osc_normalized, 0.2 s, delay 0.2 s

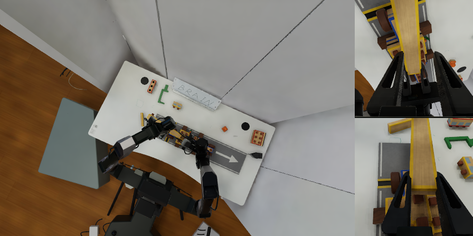R 354 -8 154, 18 92 -36, 98 -13 15, 31. L 366 75 204, 21 -19 -96, 94 -21 25, 40. Camera 330 -4 1430, 10 4 -99, 41 -91 0

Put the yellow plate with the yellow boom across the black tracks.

[-0.002, -0.054, 0.014, 0.044, 0.058, 0.059, 0.99, -0.003, 0.000, -0.008, 0.004, 0.006, -0.001, 0.20]
